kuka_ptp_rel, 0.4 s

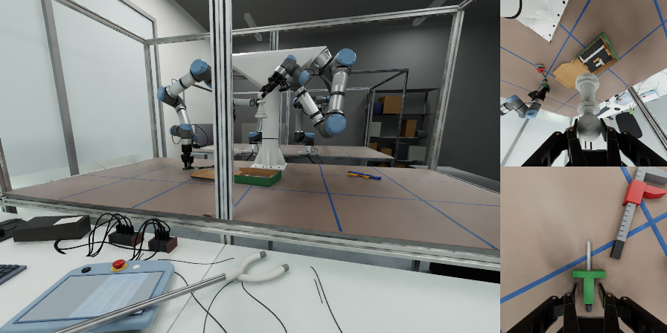R joints 31 -115 106 -39 110 -84, 257 -582 18, 0 1 -100, 47 88 1, 45. L joints -22 -145 -139 -69 -85 153, 332 -6 508, 42 -53 -74, 78 63 0, 49. Camera 1688 256 341, -95 -23 -20, -24 97 0

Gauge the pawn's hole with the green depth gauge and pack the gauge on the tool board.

R: PTP_REL {A1 -0.07, A2 0.03, A3 -0.01, A4 0.01, A5 -0.05, A6 0.06}
R: GRIP(44.9)
L: GRIP(8.6)
